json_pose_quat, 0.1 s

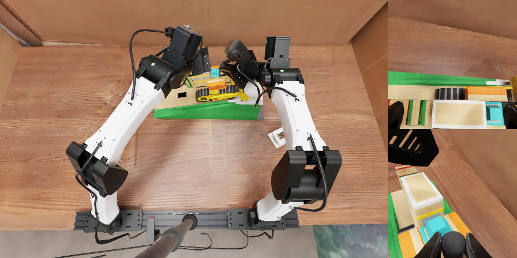R 476 -135 242, 50 70 -50, 85 -50 15, 17. L 480 -31 273, 68 -24 -69, -2 -95 30, 82. Camera 53 -33 850, 33 0 -95, -1 -100 0
{"right": {"position": [0.476, -0.135, 0.242], "rotation": [0.189, -0.734, -0.462, -0.461], "gripper": 0.017}, "left": {"position": [0.480, -0.031, 0.273], "rotation": [0.147, 0.919, 0.047, 0.363], "gripper": 0.082}}

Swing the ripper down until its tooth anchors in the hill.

{"right": {"gripper": 0.000}, "left": {"position": [0.480, -0.029, 0.281], "rotation": [0.148, 0.915, 0.049, 0.372]}}
